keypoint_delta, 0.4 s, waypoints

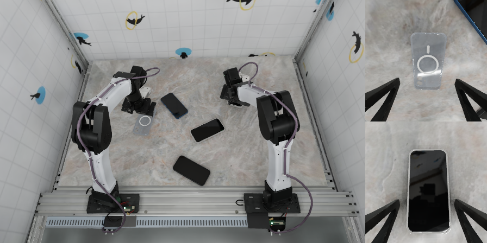R 215 927 654, 20 84 50, 93 0 -37, 93. L -227 879 542, 1 100 4, 98 0 -22, 92. Camera 951, -4 87 49, 100 5 0

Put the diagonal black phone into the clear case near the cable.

R501511499496502498504501494 L500476500509497514500499515
